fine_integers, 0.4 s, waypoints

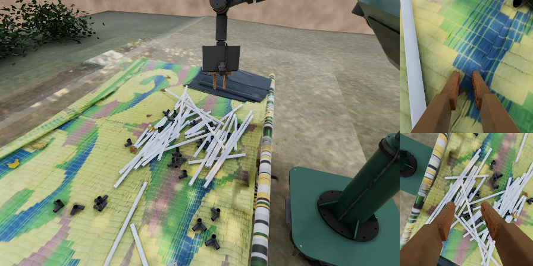R 505 -64 301, -10 32 -94, 92 39 3, 30. L 477 534 18, 30 -47 -83, -86 -51 -2, 14. Camera 366 661 668, 22 -73 -64, -96 -29 0
50484,-6379,30100,-15715,-23824,-3142,3008,47722,53413,1827,24059,-13737,7441,1418

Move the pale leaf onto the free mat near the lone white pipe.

50509,-6399,30124,-15718,-23827,-3142,2990,46913,54613,1730,24118,-13695,7258,1242
